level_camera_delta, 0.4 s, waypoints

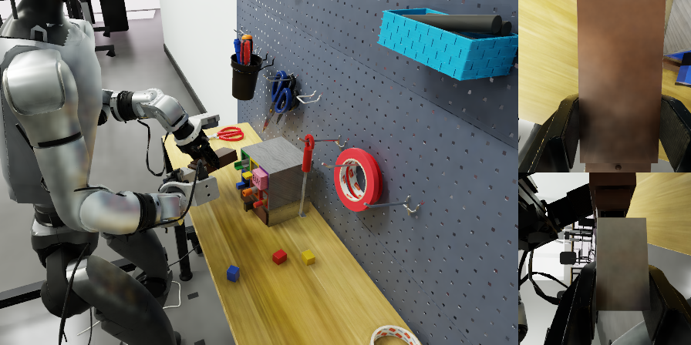R -179 519 772, -5 20 98, 16 97 -19, 27. L -118 515 830, 46 88 13, 67 -25 -70, 51. Camera 605, 0 55 84, 100 0 0

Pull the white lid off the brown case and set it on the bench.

R480496482502501499488 L500501498499500501488
